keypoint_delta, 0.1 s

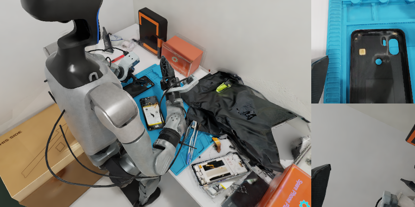R 37 453 518, -16 -46 87, 26 84 48, 81. L -77 605 602, 58 67 47, 62 1 -79, 82. Camera 661, 0 80 60, 100 0 0

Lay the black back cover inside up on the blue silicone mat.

R500500500499496498501503502 L500498500505497494500500502
